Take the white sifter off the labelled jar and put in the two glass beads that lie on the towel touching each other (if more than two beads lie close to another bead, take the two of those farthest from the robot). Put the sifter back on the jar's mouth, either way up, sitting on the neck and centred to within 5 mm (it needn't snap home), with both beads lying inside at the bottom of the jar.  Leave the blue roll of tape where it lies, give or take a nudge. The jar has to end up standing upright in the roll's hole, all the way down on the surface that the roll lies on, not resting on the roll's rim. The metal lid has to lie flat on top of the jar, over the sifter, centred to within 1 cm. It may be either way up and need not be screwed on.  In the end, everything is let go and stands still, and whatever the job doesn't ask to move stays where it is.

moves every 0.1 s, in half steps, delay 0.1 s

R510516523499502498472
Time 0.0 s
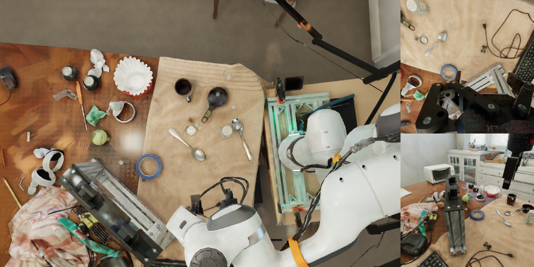C585 R497728208492599507510508401088e612648253

R519532547499504498472
R523534551499504498475
R528538563497504500486
R531538571495504504500
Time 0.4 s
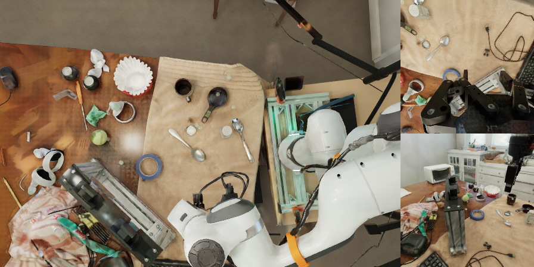C585 R499732212495600508508508401062e613648253

R536542579495504504500
R531530561495502504500
R532532562494504505500
R533534564493504504500
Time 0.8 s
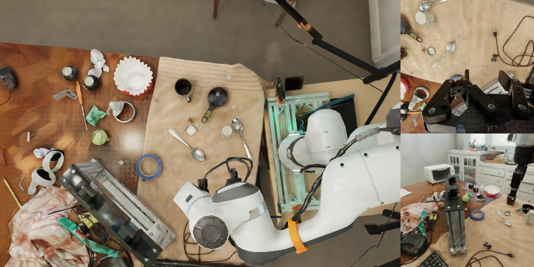C585 R503738222496600508505508400061e617649255

R537542574493504504500
R528532558493502504500
R529534559493502504500
R531534561494504505500
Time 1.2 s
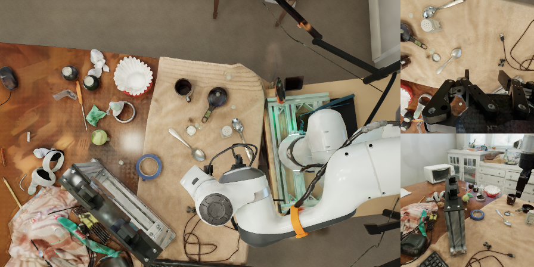C585 R507744231498600506503506400061e622650256

R534542571494504502500
R527532556495504504500
R528534560495504504500
R528536563495504504500
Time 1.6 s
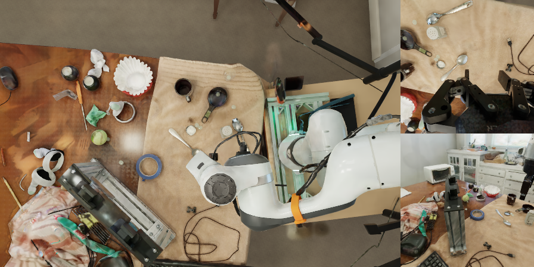C585 R511750240499600505500505400061e626651257

R532542575495504504500
R525532560497502505500
R526532564497502505500
R527534569
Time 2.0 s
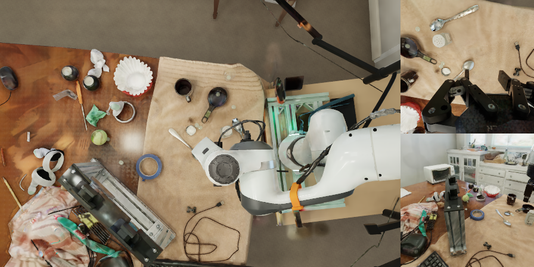C585 R515756248500600502497502400061e628652257

R531542579500502506500
R525532566
R526536567501502504500
R526538570501502504500
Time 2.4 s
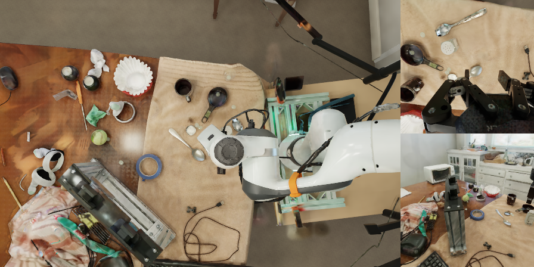C585 R519762257501600501494501400061e630652257

R528544579501504504500
R523534564
R521532558
R517530551501500504500
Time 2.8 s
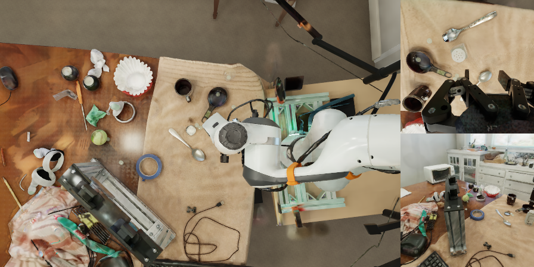C585 R523768266501600500491500400061e631652257

R516528549
R515528548
R510520539503500503500
R507520533
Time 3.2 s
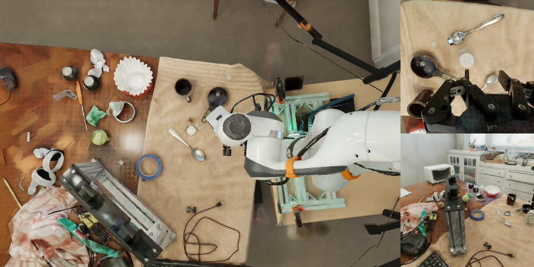C585 R525772271501600499490499400061e631652257

R503518529
R502520527
R502520527
R505520527501498502500
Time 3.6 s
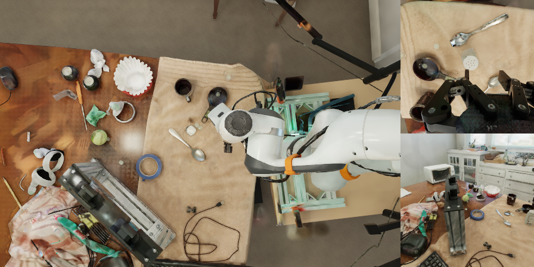C585 R526774273501600499489500401061e630652256

R505520527
R504516526
R501512523
R500508518
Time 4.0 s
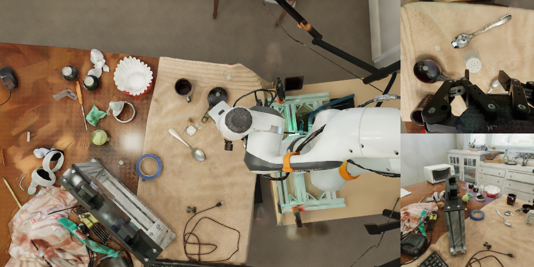C585 R527776275501600499489499401061e629652257

R497506515
R497504515
R497504515
R500504513
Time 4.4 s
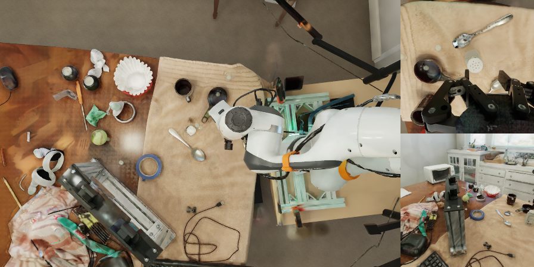C585 R527777275501600499489499401061e628652257

R499502508
R501502504
hold
hold
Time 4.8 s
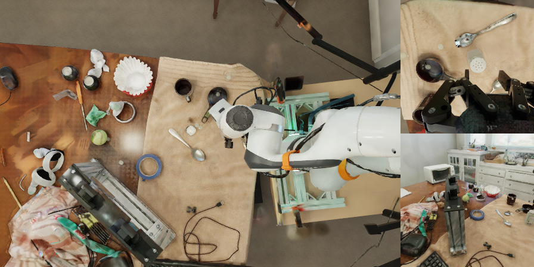C585 R527777277500600500490500400061e628651256

hold
R500518503
R502536506
R502540506
R504544505
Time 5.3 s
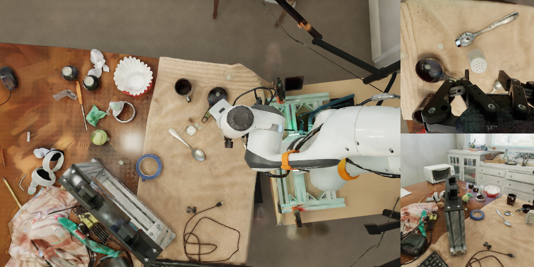C585 R527779278499600500490500400061e626651257

R503538503
R500534503
R500528503
R500520503
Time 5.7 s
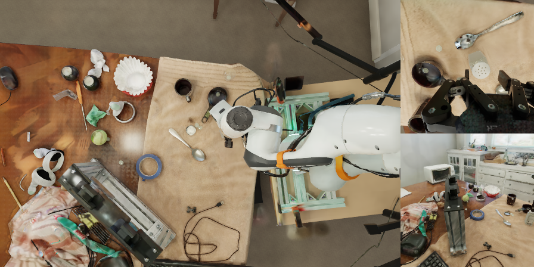C585 R528785278500600500490500400061e621650258

R500518503
R500516503
R500518503
R501520502
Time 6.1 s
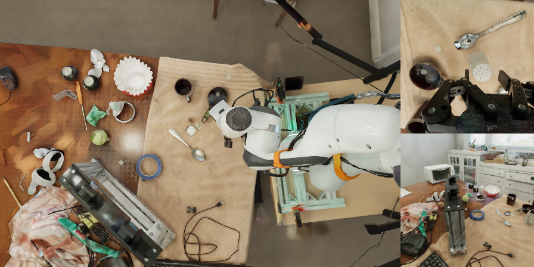C585 R527788278500600500490500400061e618649258

R501516502
R500510500
R498504501
hold
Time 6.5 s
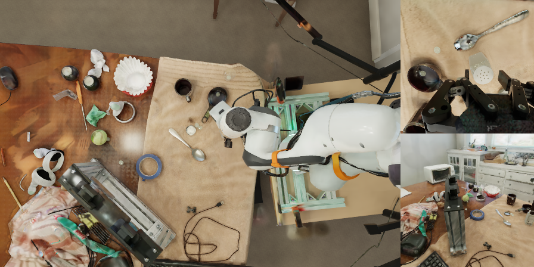C585 R528790278500600500490500400061e615648259

hold
hold
R498500501500502500460
R498500501500502500460
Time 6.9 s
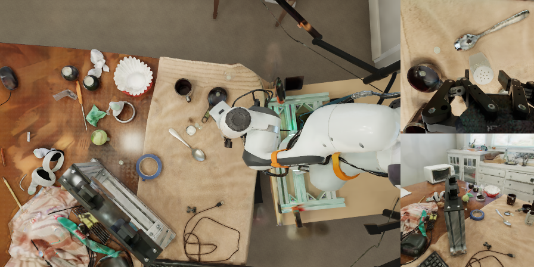C585 R528790278500600500490500400059e615648259

R498500501500502500460
R498500501500500500460
R500500500500500500461
R500500500500500500462
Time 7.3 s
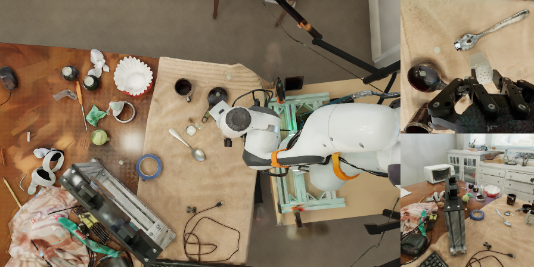C585 R528790278500600500490500400038e615648259

R500502500500500500462
hold
R504508499
R509516498
R509516498493500501490
R509514498487500500490
R510514497480500501490
